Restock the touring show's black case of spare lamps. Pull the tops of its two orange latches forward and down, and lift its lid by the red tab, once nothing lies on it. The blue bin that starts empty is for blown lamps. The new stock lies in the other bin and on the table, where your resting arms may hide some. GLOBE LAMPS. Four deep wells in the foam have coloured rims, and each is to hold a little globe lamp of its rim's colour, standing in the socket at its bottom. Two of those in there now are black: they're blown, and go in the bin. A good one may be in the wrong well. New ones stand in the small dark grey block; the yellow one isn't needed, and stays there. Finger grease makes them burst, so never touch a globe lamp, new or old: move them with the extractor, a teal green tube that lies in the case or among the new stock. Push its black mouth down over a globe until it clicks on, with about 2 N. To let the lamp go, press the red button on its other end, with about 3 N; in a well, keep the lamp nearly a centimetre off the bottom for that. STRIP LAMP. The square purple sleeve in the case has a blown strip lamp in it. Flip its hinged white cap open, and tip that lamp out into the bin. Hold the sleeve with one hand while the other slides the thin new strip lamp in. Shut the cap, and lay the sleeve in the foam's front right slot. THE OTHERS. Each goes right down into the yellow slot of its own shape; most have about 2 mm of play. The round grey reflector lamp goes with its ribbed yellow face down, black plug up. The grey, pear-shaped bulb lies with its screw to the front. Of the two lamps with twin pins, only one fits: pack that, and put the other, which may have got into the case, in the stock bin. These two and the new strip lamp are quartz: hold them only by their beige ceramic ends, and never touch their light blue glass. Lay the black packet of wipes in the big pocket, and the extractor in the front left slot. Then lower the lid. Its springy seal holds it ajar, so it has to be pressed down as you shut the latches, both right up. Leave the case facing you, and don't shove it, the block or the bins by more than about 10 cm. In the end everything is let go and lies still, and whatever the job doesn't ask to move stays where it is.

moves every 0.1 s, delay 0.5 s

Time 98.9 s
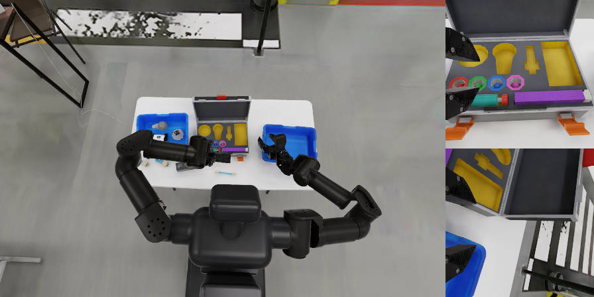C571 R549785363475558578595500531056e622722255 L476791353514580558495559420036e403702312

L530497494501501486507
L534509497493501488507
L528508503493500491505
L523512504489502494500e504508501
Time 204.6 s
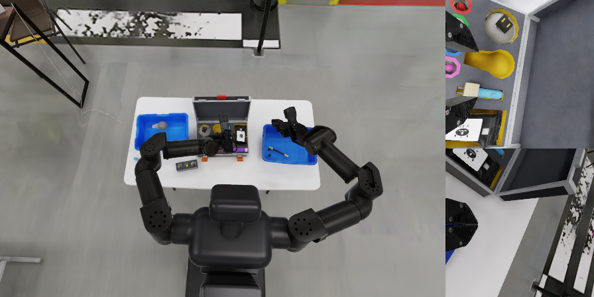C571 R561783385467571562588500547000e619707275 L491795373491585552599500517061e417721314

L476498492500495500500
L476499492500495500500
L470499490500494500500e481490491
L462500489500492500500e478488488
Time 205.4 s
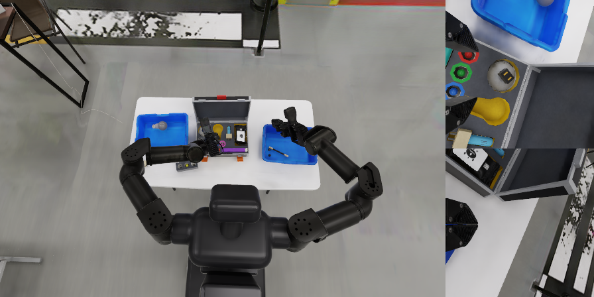C571 R561783385467571562588500547000e619707275 L468792366483585550594500534061e401718307

L475501492500495500500
L475502492500495500500e488492490
L470501490500493500500e485491487
L462501489499492500500
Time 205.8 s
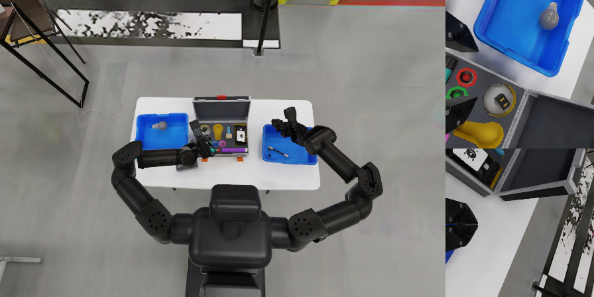C571 R561783385467571562588500547000e619707275 L456791363478585548591499542061e394715303

L476501493500495500500
L476501494500495500500
L470503491500493500500
L462505489500491500500
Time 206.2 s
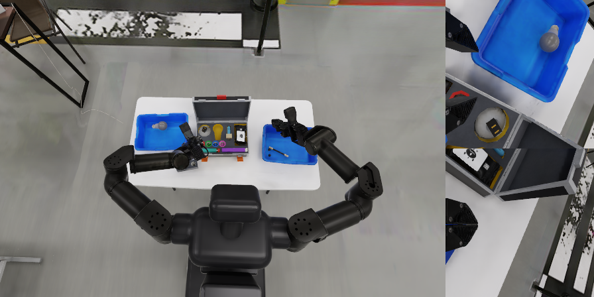C571 R561783385467571562588500547000e619707275 L444792360474585546587499550061e388713297

L476504491500495500500
L476504492500495500500
L471505491500494499500
L463507489499492500500
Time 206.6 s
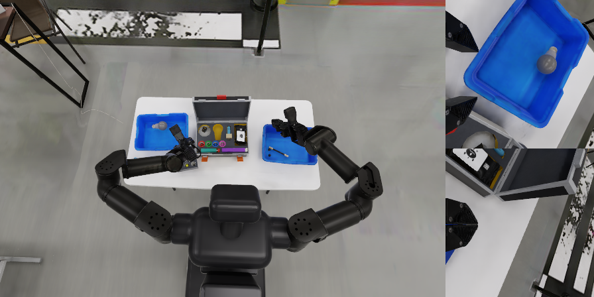C571 R561783385467571562588500547000e619707275 L432792357470585543582500558061e382711291

L475505491499494500500
L476507492500495500500
L470509491500494500500
L463511489500492500500
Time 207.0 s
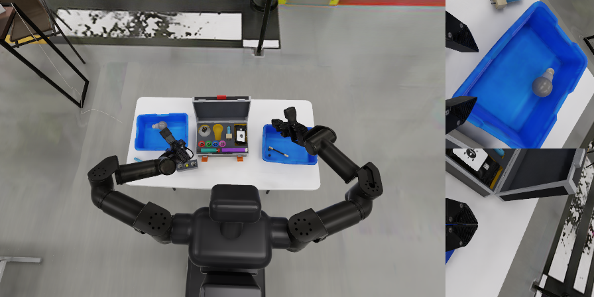C571 R561783385467571562588500547000e619707275 L421794353466585541576499565061e377710284

L475507493500494500500
L475509492500494500500
L471512491500493500500
L463515488499492500500
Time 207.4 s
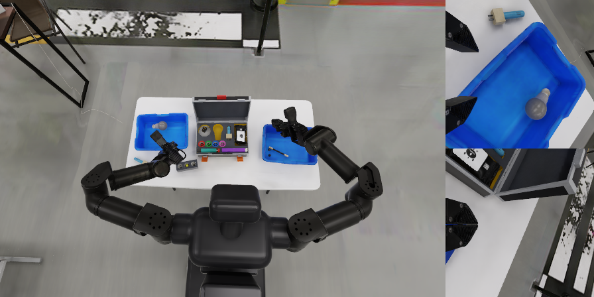C571 R561783385467571562588500547000e619707275 L410796350463585537570500571061e374709278

L476511492499495500500
L475512492500495501500
L473515492500494500500
L467518489499492500500
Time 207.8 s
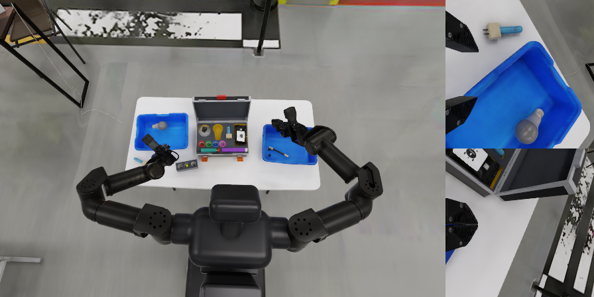C571 R561783385467571562588500547000e619707275 L399799347460585534564499577061e371708272

L476513493500495500500
L480511493500496500500
L481510493500496500500
L482509494500496501500
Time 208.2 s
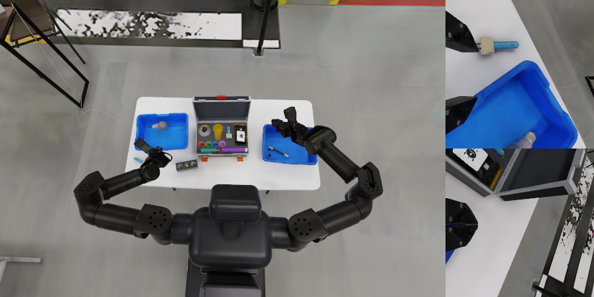C571 R561783385467571562588500547000e619707275 L388804344457585531558499582061e370708269

L486508495500497500500
L489507496500497500500
L490505497
L492505497
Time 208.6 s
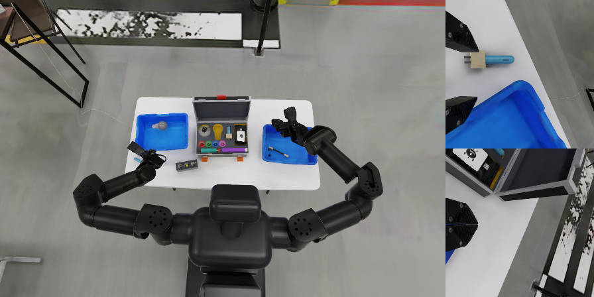C571 R561783385467571562588500547000e619707275 L379810341455585528552499586061e369708267

L493505497500499500500
L492505496500498500500
L492504497
L494503498
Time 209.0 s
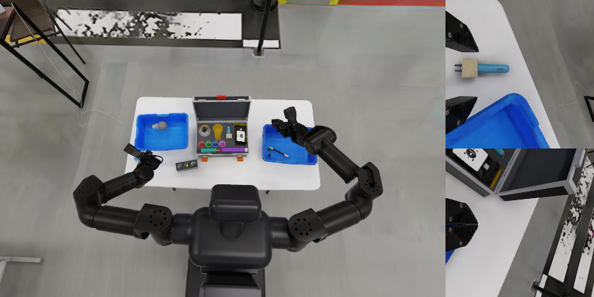C571 R561783385467571562588500547000e619707275 L374812339454585526548500588061e369708266

L496502498
L498501498
hold
hold
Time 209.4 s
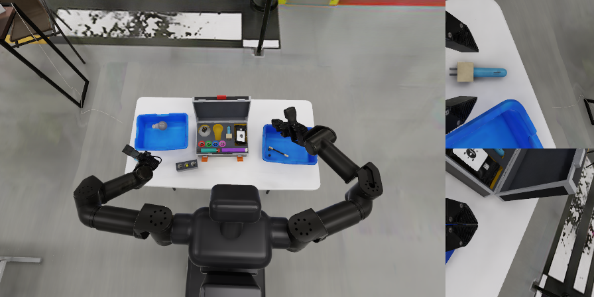C571 R561783385467571562588500547000e619707275 L371814339453585525547499588061e369708266

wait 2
L502513499500499500500
L503526498
L504529497
L500525498
L500517500
L500511500
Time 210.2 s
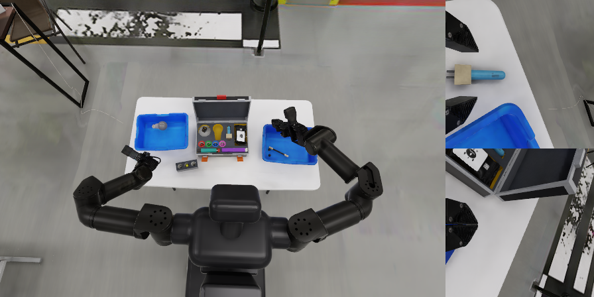C571 R561783385467571562588500547000e619707275 L370815338453585525546499589061e370709266

L500504501500500500460
L500501500499500500460
L501500501500500500467
L500499501500499500486
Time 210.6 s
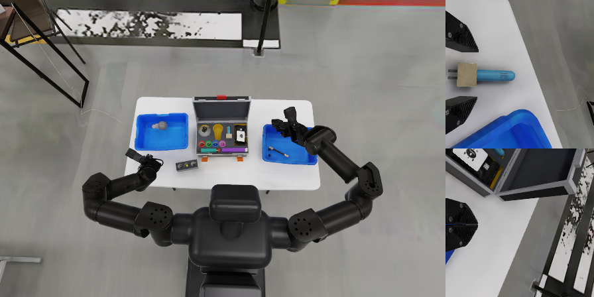C571 R561783385467571562588500547000e619707275 L371825338453585525545499589061e372713271

L500500501500500500487
L501500502500500500487
L501500502500500500487
hold
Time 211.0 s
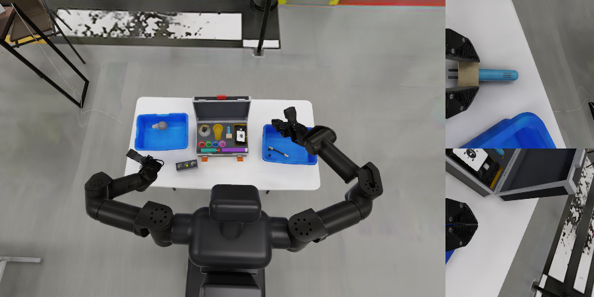C571 R561783385467571562588500547000e619707275 L371827337453585524546500589034e372714272

hold
hold
hold
L503477499501501500490
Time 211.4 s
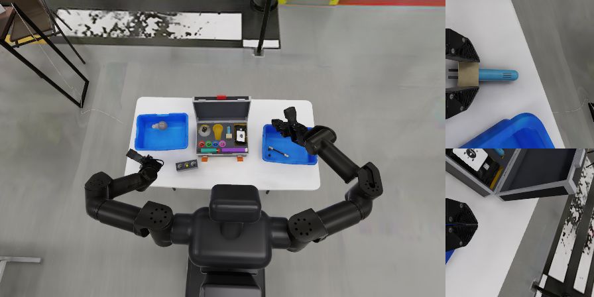C571 R561783385467571562588500547000e619707275 L371827338453585524545500589034e372713271

L505454498502502500490
L513445496507506501490
L522448493510510501490
L528452487510511501490
L527452486510511501490
L530453490509512502490
L530455491507513503490
